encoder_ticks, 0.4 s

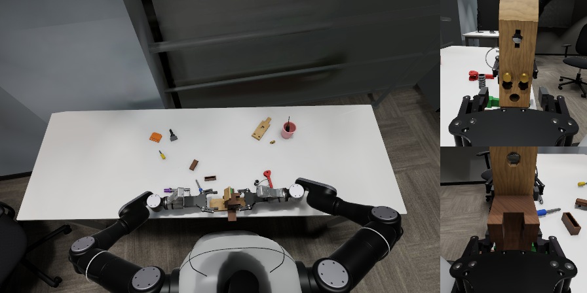R joints 62 57 -107 -97 54 -27 33, 304 -31 86, -1 97 -25, 100 1 0, 48. L joints -45 60 91 -91 -61 -33 -48, 306 62 100, 1 -100 -4, -100 -1 4, 62. Camera 59 29 1159, 43 0 -90, -5 -100 -2
2753,2692,831,947,2663,1739,2425,48,1538,2734,3079,1015,1359,1669,1499,62

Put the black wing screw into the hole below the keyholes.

2753,2692,831,947,2663,1739,2425,5,1471,2821,3071,913,1319,1902,1571,53
